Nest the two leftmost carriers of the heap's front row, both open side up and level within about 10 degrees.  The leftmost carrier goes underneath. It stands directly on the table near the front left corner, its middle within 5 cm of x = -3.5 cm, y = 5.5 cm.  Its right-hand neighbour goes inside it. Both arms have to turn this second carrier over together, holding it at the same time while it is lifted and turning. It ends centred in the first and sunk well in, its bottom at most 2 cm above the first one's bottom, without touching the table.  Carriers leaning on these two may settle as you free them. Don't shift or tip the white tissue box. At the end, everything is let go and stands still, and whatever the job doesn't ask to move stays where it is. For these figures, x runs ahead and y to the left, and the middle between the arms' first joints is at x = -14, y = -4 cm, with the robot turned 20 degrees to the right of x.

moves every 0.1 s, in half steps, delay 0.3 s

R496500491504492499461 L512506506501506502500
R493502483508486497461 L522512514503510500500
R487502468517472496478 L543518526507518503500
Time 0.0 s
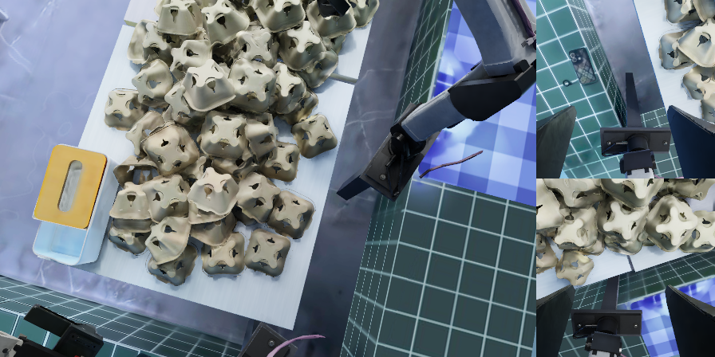C580 R526655359461588527557500582087 L424655212463589526557499582087

R483494456525462497500 L560514536510526507500
R487488450530456498500 L571516538514532510500
R488488452533454498500 L572518539516534508500
R489492457532454497500 L573524537515534507500
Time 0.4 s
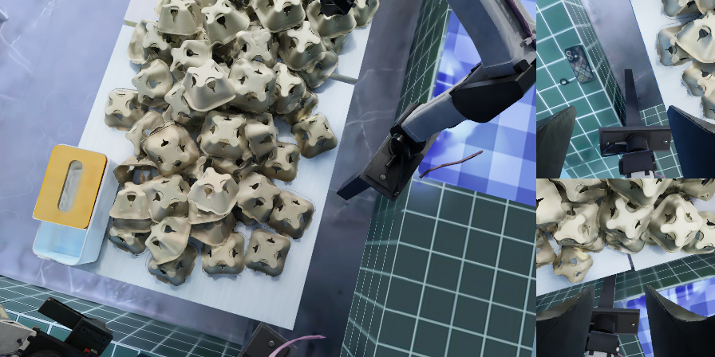C580 R523658355461589525548496588048 L429660215467590528562498579087

R489496457531454495500 L571526538515536507500
R488498459531456495500 L570528536515536507500
R488498459532456497500 L572528535516536506500
R489496461532456497500 L570530533516536506500
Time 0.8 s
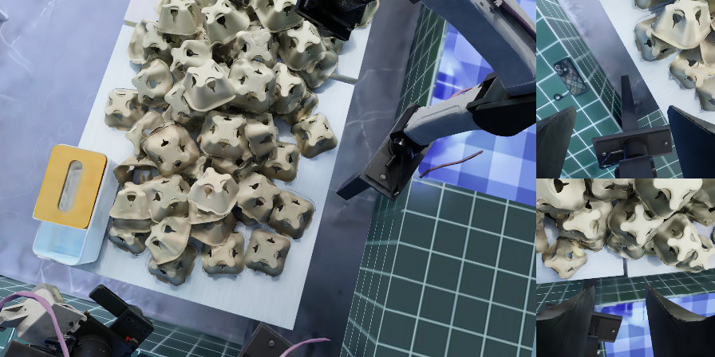C580 R521658346456586527525483595048 L440666220469587538574496568087

R491496460532454497500 L570530533516536506500
R489498461530454498500 L569530532515536504500
R489498461532454500500 L570532529515534504500
R489498461532456500500 L569534527515534504500
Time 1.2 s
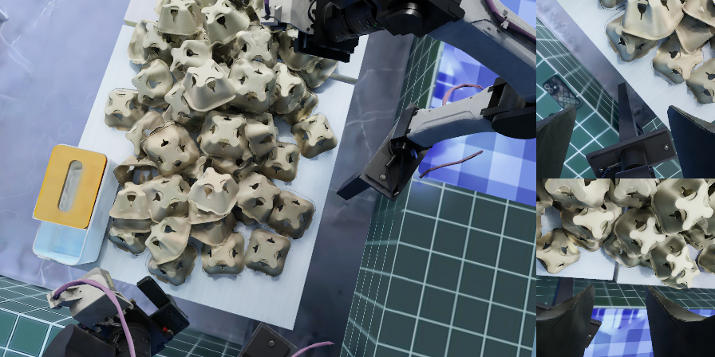C580 R518660338452584527501470595048 L450673226474583549585495553087

R491498460532456500500 L567534526517534503500
R491500460532456500500 L566534524517534503500
R492502461532456500500 L568534523516534501500
R489500461532456500500 L568534523516534501500
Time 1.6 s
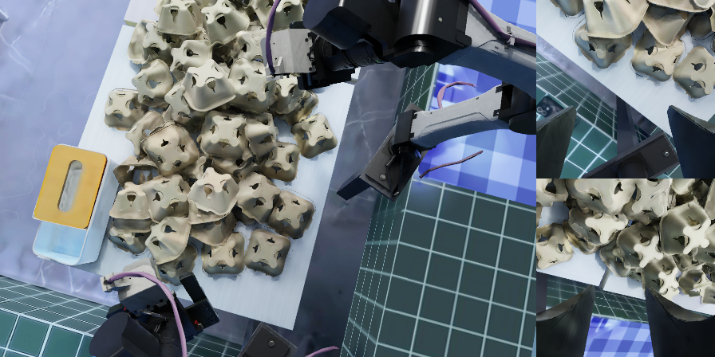C580 R516662330447581525477458588048 L461680230482579558593494537087

R489500461532456500500 L567534521516534501500
R489500461530456501500 L567536519516534501500
R491502460531456502500 L567536519517534500500
R491502457531456502500 L567534519517534500500
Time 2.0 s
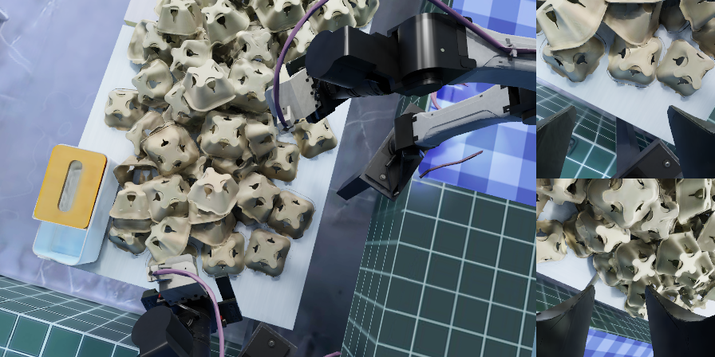C580 R514664322443579523456448573048 L470688234491574566598495519087

R491502457531456502500 L568534516516534498500
R491502457531458502500 L566534514516534498500
R493502459531458502500 L564536514514534500500
R491502457530456504500 L561534513513532498500
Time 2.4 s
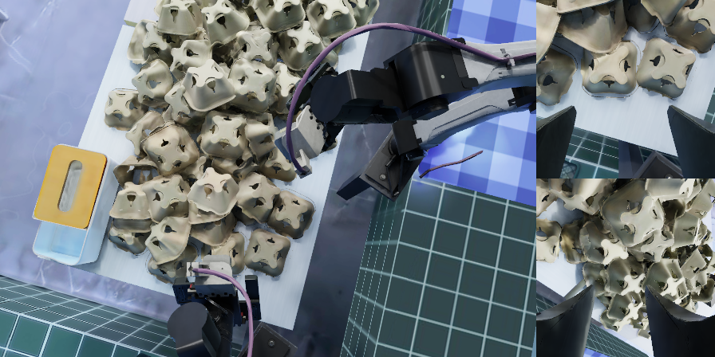C580 R513667314439577519440440553048 L480695237503569573600496500087

R493502456530456504500 L558534513512530499500
R494502453530456504500 L550534511512526499500
R494504450530456504500 L544534513512524499500
R495504455528458505500 L533532511510520500500
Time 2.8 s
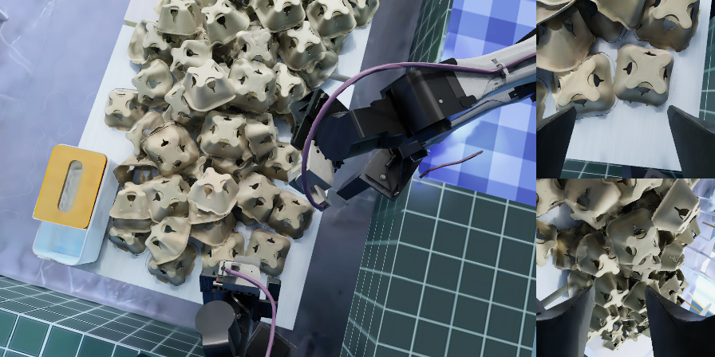C580 R512670306436576515429435528048 L489702239515563576598498483087

R497502461526464506500 L527528510506516501500
R497500468523470505500 L522524507503514500500
R496494481516480506500 L517514503503510500500
R496492483513484505500 L511510505503508500500
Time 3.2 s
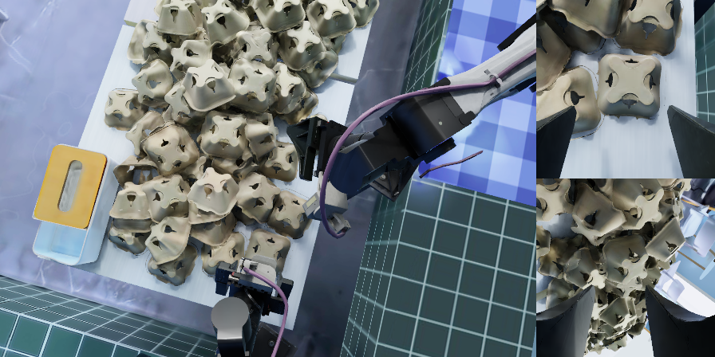C580 R511673297434575510425434503048 L494708242521559578597500474087

R497494482511484505500 L509508506503506500500
R498498480511484505500 L507510507
R498500480511484505500 L508512504
R496498481511484505500 L506510505
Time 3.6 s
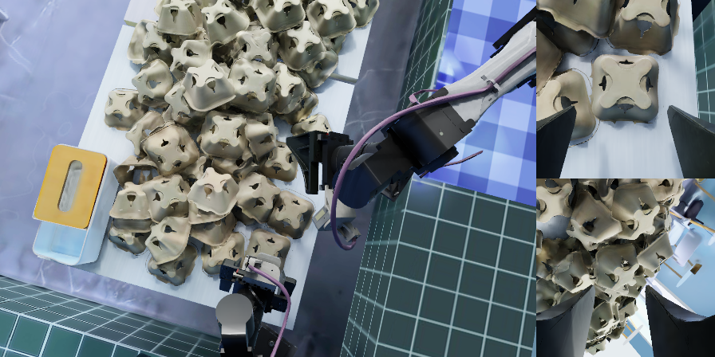C580 R511673294433574509426433492048 L495711243523558578596500472087

R496498481512484504500 L506510505
R497498485510486503500 L506506505
R497496490507490503500 L507502503
R497496492504494502500 L506498501
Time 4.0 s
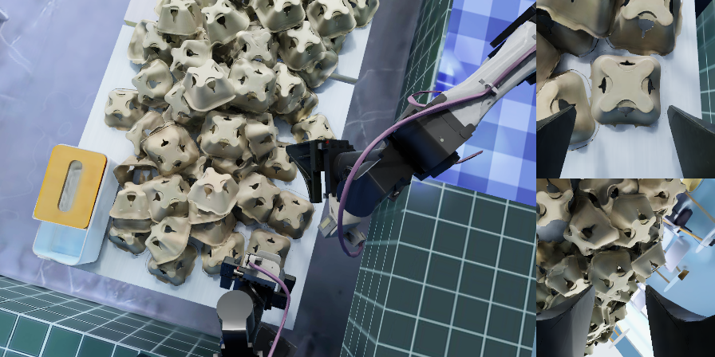C580 R511674292432573507427434484048 L495713243523559578596500472087

R497494492502496503500 L507496503
R498494494 L507496503
R498494494 L507496503
R498494494 L506496501
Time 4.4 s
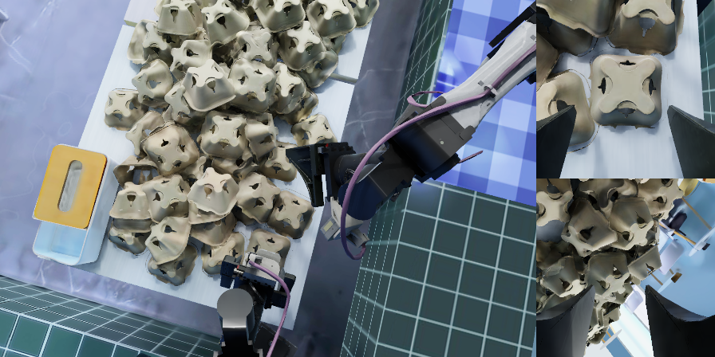C580 R511675291432573507427434480048 L495714244523559577596500472087

R498494494 L506496501
R497494495 L506496501
R498494497 L506498501
R498496497 L506496501
R499496498 L506498501
R499496498 L506496501
R499496498 L506496501
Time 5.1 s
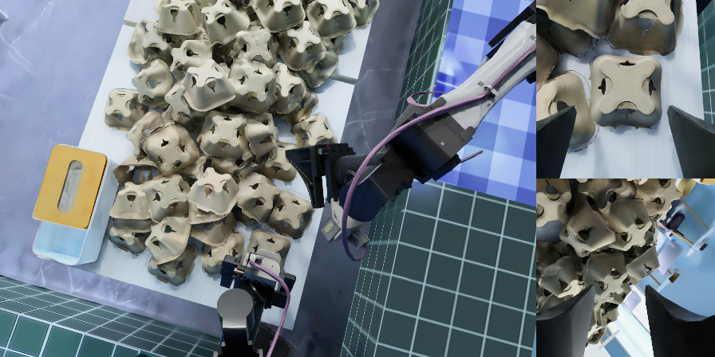C580 R511674291431572507428434480048 L495714244523559577596500471087

R499496498 L504496502
R499496498 L504496502
R499496498 L504496502
R499496498 L504496502
L504496502
L503496500
L503498500
hold
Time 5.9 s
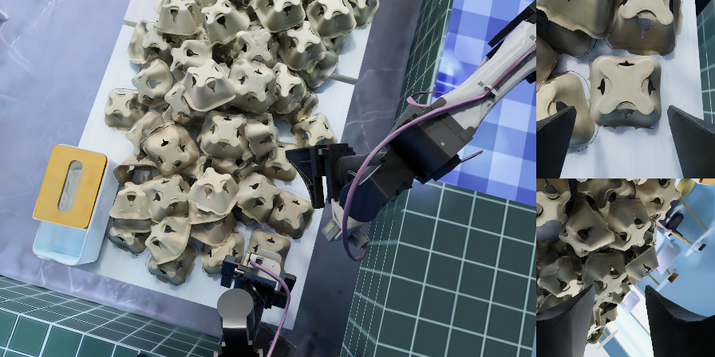C580 R511674290431572507428434479048 L496714244523559577596500471087

hold
hold
L506512508
L509526516
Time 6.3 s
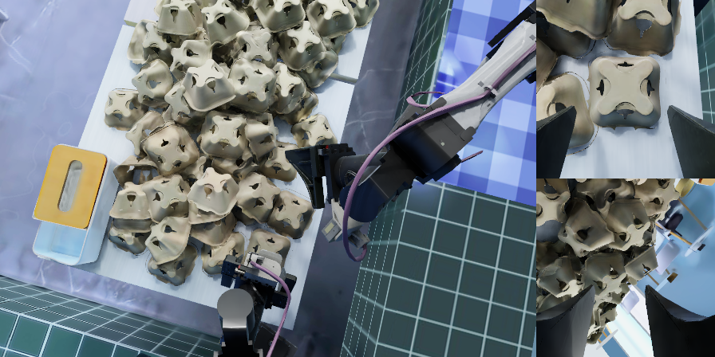C580 R511674290431572506428434479048 L496713244524558578595500470087

L509540513
L503542508493496500500
L500534507494494499500
L498522504497494500500
L497520502494494499500
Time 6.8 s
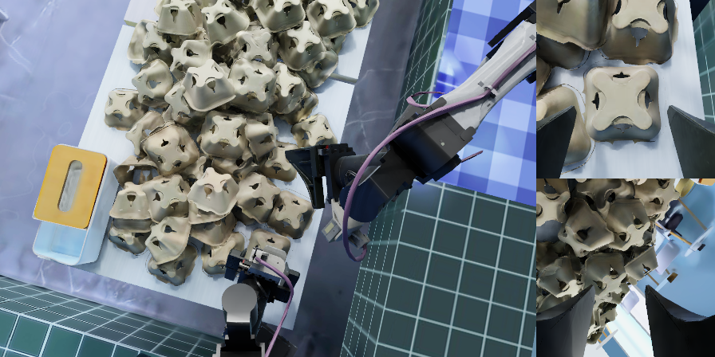C580 R511674290431572506428434479048 L498717247527557578594501467087

L496516505497494500500
L499516508497494500500
L499518506497494500500
L499520506496494498500
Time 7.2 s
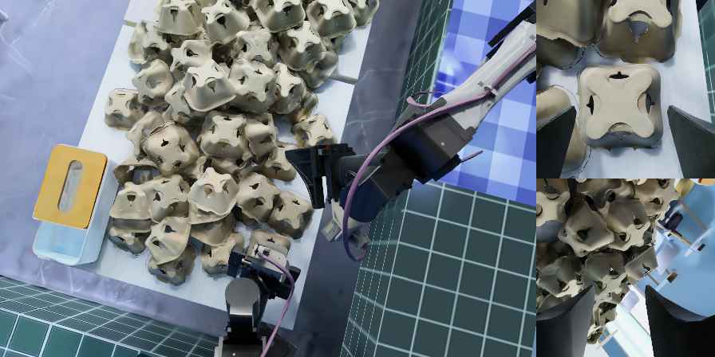C580 R511674290431572506428434479048 L498721248527558577594501467087

L497516502496494498500
L496512498494494499500
L496506498497494500500
L496504501497494500500
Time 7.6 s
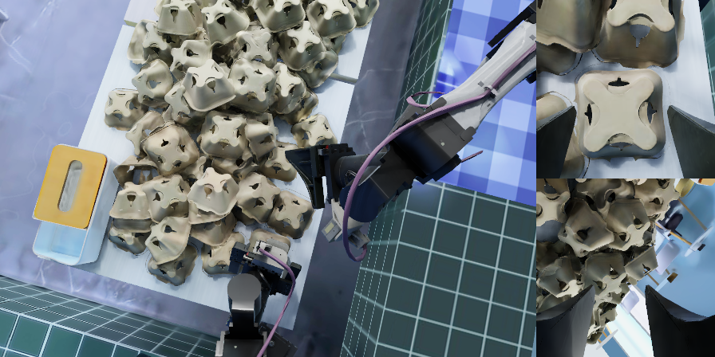C580 R511674290431572506428434479048 L499723249527558577594500467087

L494504499497494500500
L496504501497492500500
L496502501499494498500
L496502501499494498500
L494502499497494500500
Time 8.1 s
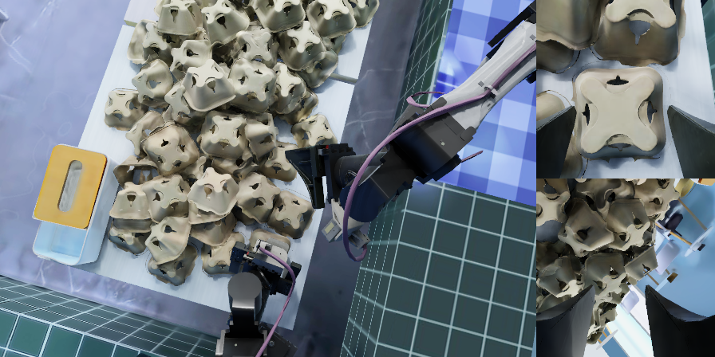C580 R511674290431572506428433479048 L499724249527559576594500466087

L494502499497494500500
L494502499497494500500
L494502499497494500500
L494502499497494500500
L494502499497494500500
L494502499497494500500
L496502501499494498500
L496500501
hold
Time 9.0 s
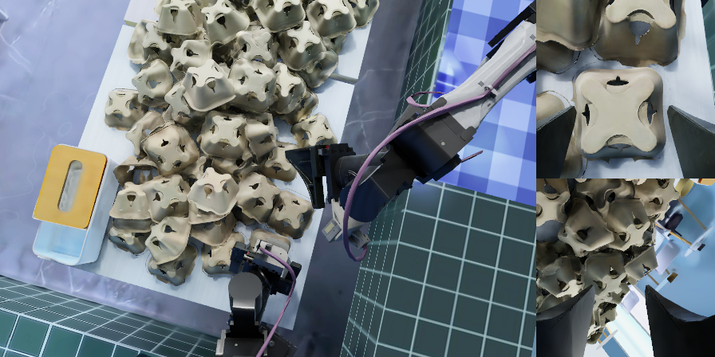C580 R511674290431572506428433479048 L499724249526559576595500468087

hold
hold
hold
hold
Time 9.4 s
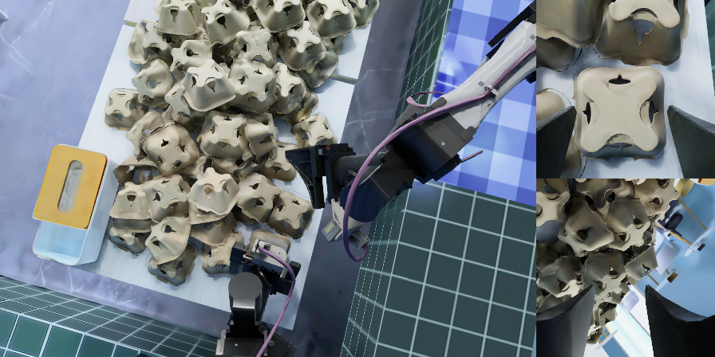C580 R511674290431572506429433479048 L499724249526559577595500468087

L498500501500498500460
L498500501500498500460
L498500501501500502460
L500500500501500502460
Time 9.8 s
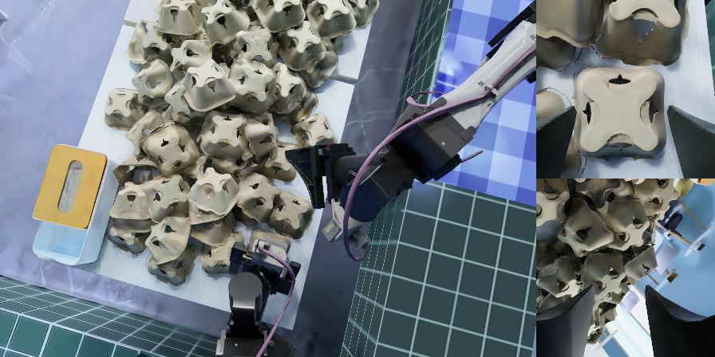C580 R511674290431572506429433479048 L499724249525559577595499469078

L500500500500500500460
R506502488504492502500 L505476497
R513504476508486504500 L509450496501502502490
R520510469513480505500 L513420498500502497490
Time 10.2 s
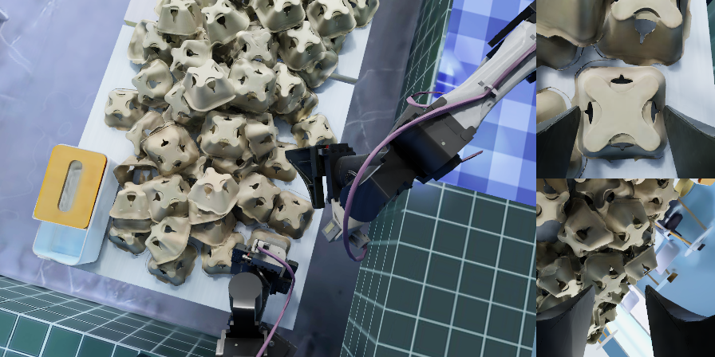C580 R511674290431572506429433479048 L498724249525559577595499469078

R522518469519478506500 L514392510501500492490
R525528473523476505500 L516378518506500488490
R526530474525476504500 L518386519498498480490
R527528476526476506500 L519400513488496472490
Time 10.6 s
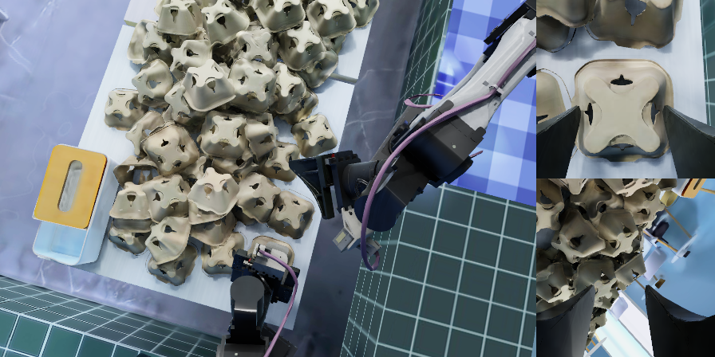C580 R513672284427568499435430470048 L499719244525566571595496470078

R525526477525478507500 L520416515480496465490
R523526481522480507500 L517426520478492462490
R520526483522482507500 L518440522475494461490
R520526483522482507500 L518442522475494461490
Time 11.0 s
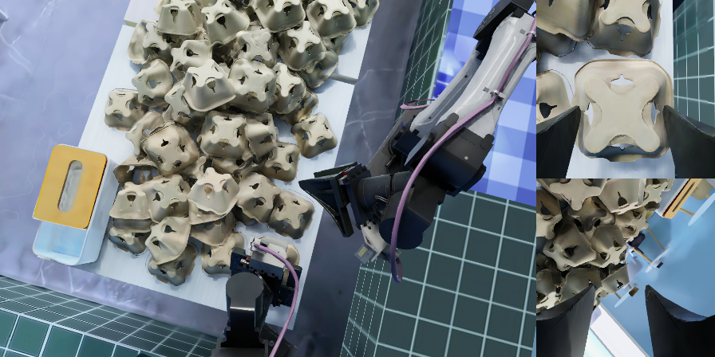C580 R517674277425565494444431455048 L501706244529569566595485474078

R520528483522482507500 L517440524477494460490
R520528483523482508500 L516440526477494460490
R521528485523482508500 L514442527475496459490
R523528484523482508500 L514442527475496459490
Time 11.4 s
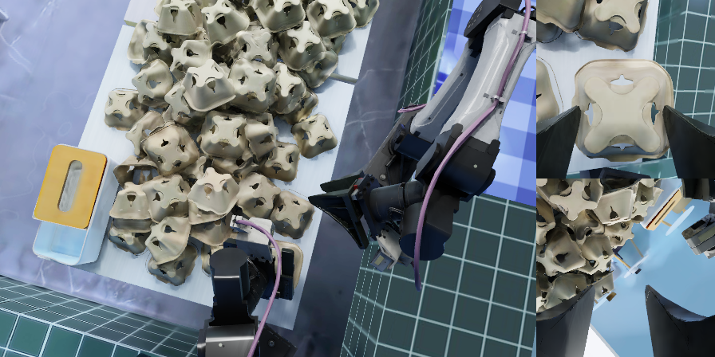C580 R521675271423563488453431445048 L501702245538576553592464486078

R522528482523480508500 L512442528477496460490
R523528481524480510500 L512442528478496459490
R522530482526480509500 L512444531478494459490
R522532482527480510500 L509446530478494459490
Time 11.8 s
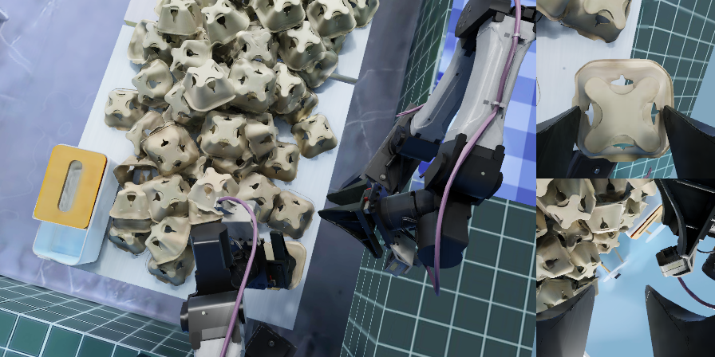C580 R525676266422560483463433436048 L502697246549578539584446501078

R517532483527480510500 L508446531478494459490
R514534485527482510500 L506446533478492459490
R509534489526484509500 L506446535478492459490
R503536490527484507500 L506448535478490459490
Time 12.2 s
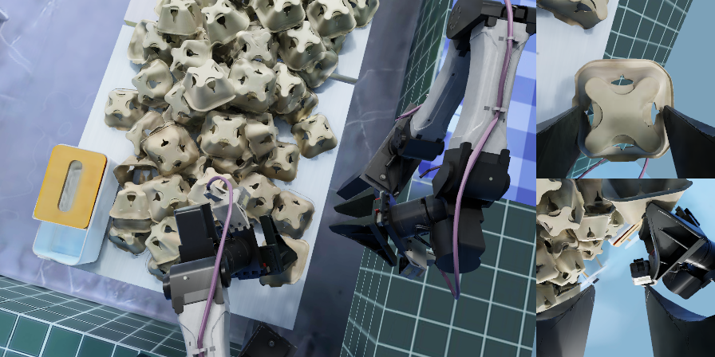C580 R529677261421557476475436428048 L503692248562574526573434516078

R497538495525488507500 L504450537479490461490
R492538499523490505500 L503452535482490464490
R491538504522494504500 L502458533489492471490
R486536508521496502500 L500462532494492475490
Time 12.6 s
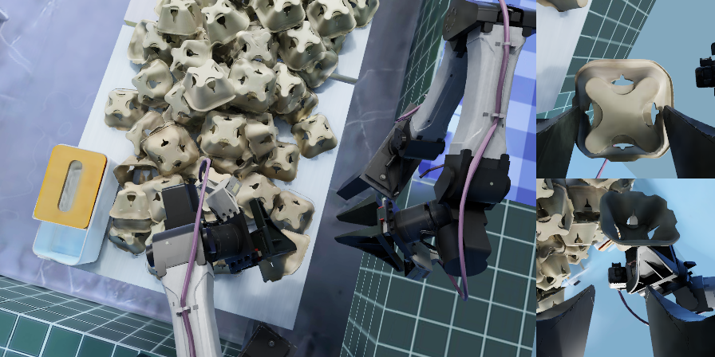C580 R530678257421555472484438423048 L504688250573566516559427533078

R483538510519500499500 L501464529494492477490
R479540512519500499500 L498466528493492476490
R481542511518500497500 L498468528491492477490
R486542512517500496500 L497472527496492481490
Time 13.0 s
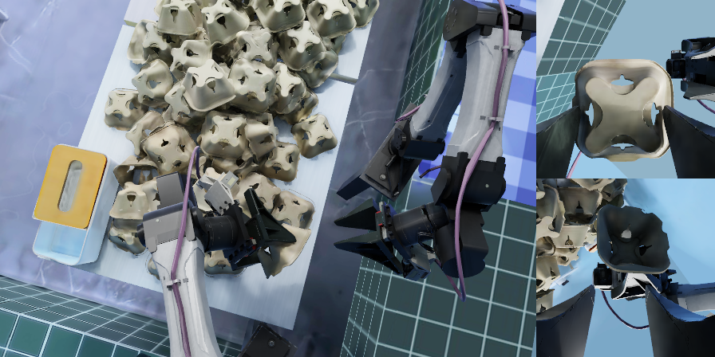C580 R528678256420553471488440421048 L504684252580559511550424543078

R491540511517500496500 L496476525502494486490
R495540511514500495500 L496478522505494489490
R496538512514500495500 L497482520506496491490
R496538512514500495500 L496484518506496491490
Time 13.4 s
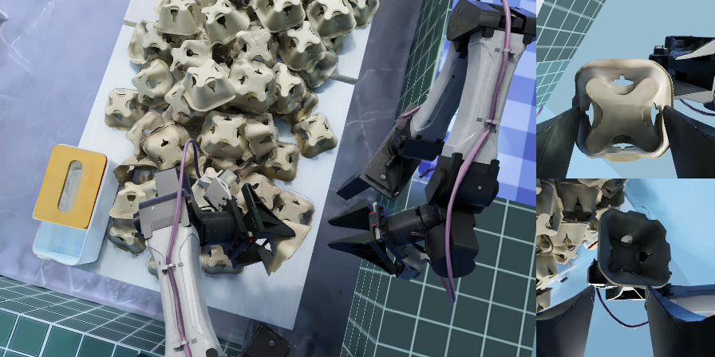C580 R526679256420553473488441420048 L504683253584554509544425549078

R496536512512500496500 L496484518507496493490
R496536512512500496500 L496484518505496494490
R498536514512500496500 L496484518505496494490
R498536514511502495500 L496484518505496494490
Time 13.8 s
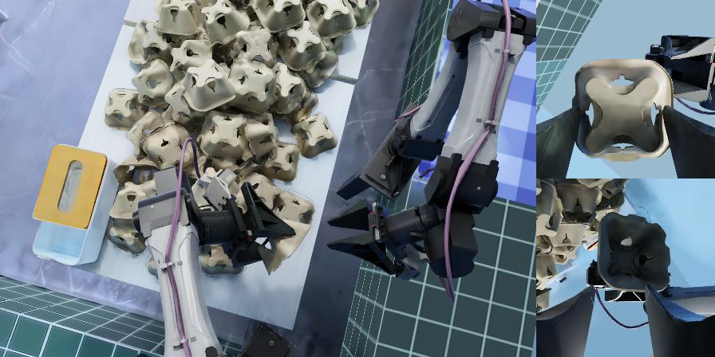C580 R526679255420553472489441420048 L505682254584553509543424549078

R496534512511502495500 L496484518505496494490
R496534512511502495500 L496484518505496494490
R496534512511502495500 L496486512505496494490
R496534512511502495500 L499492508504498495490
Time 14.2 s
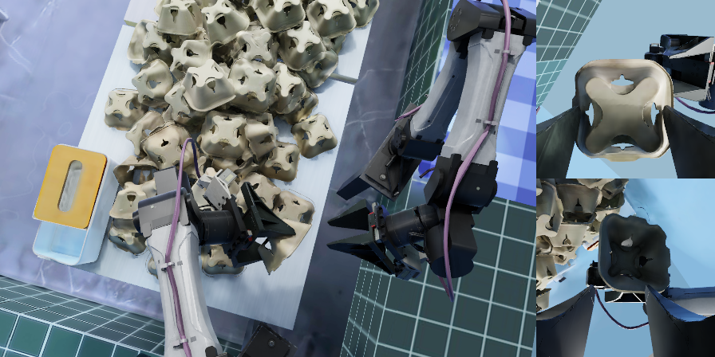C580 R526680255420553472489441420048 L504682254584553510543424549078

R496534512511502495500 L501494504
R496534512511502495500 L500496503
R496534512511502495500
R498530511509500496500
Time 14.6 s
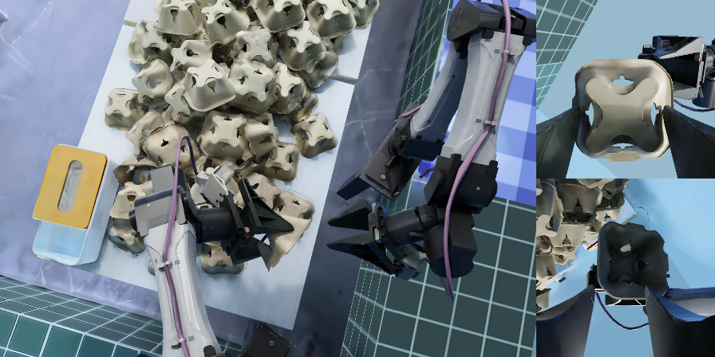C580 R526680255420553472489441420048 L504681256585551512540422549078

R499518508506500498500
R501508504
R500504503
R500504503
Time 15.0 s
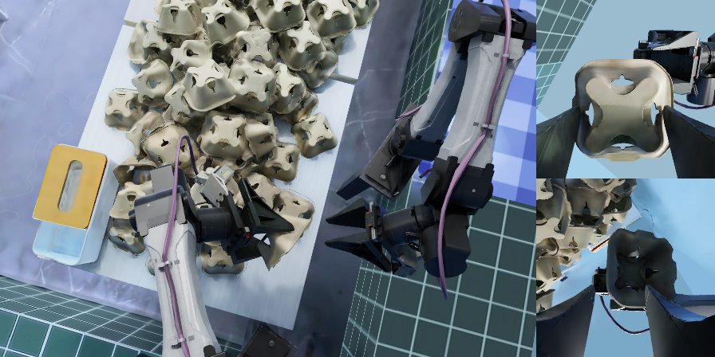C580 R526683257421556475487445418048 L504680256585551512540422549078

R500504503
R500504503
R500504503
hold
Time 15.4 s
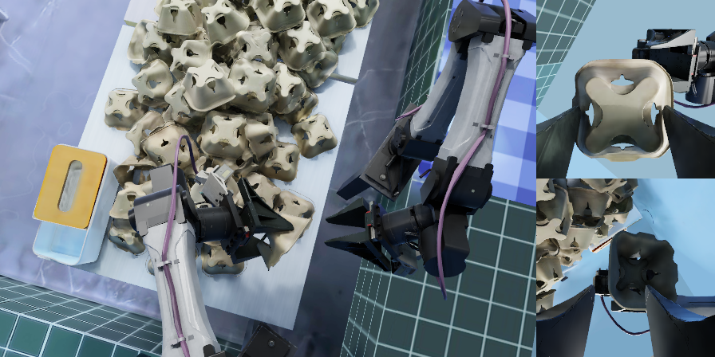C580 R526683257421556475487445418048 L504680256585551512540422548078

hold
hold
hold
R478506503500498503500
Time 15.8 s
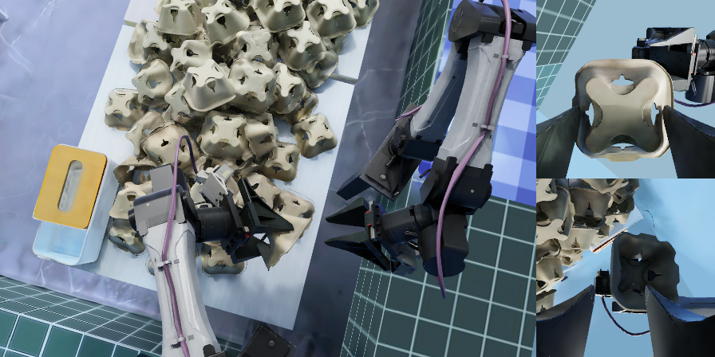C580 R526684257421556475487445417048 L504680256585551512540422548078

R456512504497496507500
R467510506503494505500
R472510503510490503500
R470506496505490504500
R466506497502492503500
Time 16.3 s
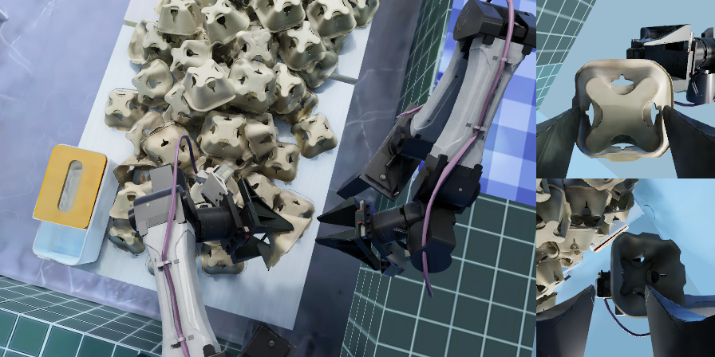C580 R520686258419553476487443419048 L504680256585551512540422548078

R480508497506490501500
R484508494506490498500
R485506493504492499500
R484504492502494499500
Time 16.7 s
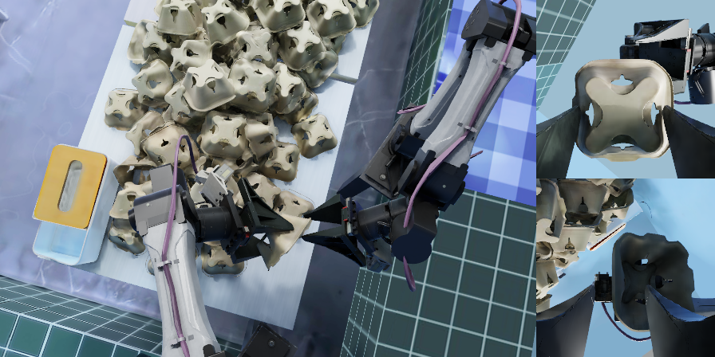C580 R515686259418551474490443418048 L504680256585551512540422548078

R485508493503494498500
R487508495
R487506495
R485506493
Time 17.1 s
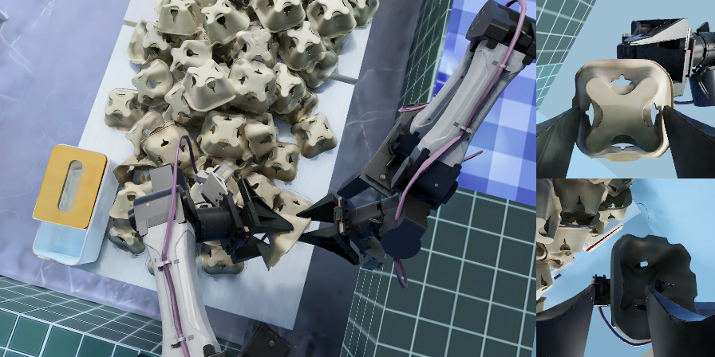C580 R512686259418551473491444418048 L504680256585551512540422548078

R491506494
R497504492
R501502492
R501502494
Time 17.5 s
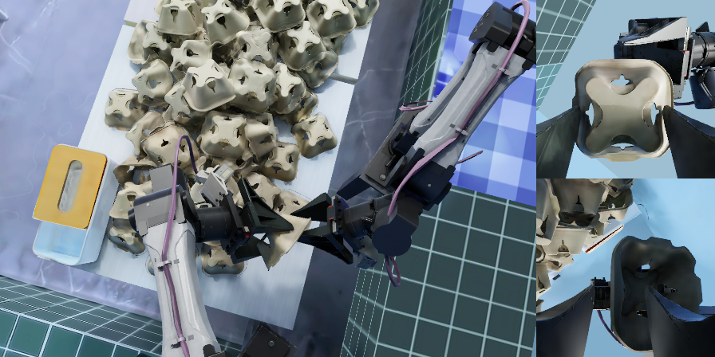C580 R510687259419552473491444417048 L504680256585551512540422548078

R501500494
R501500494
R501500494
R501500494
R501500494
R501500494
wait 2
R500496497
